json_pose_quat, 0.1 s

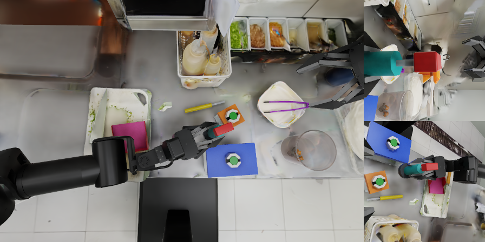R 416 -274 346, -17 69 -71, 97 24 0, 69. L 333 -109 195, 37 -91 -16, -93 -38 -1, 30. Camera 293 -6 707, 14 -1 -99, 0 -100 1
{"right": {"position": [0.416, -0.274, 0.346], "rotation": [0.302, -0.570, -0.727, -0.237], "gripper": 0.069}, "left": {"position": [0.333, -0.109, 0.195], "rotation": [0.360, 0.631, -0.427, 0.538], "gripper": 0.030}}

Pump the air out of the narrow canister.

{"right": {"position": [0.416, -0.273, 0.346], "rotation": [0.302, -0.569, -0.727, -0.237], "gripper": 0.070}, "left": {"position": [0.326, -0.098, 0.201], "rotation": [0.356, 0.634, -0.417, 0.545], "gripper": 0.019}}
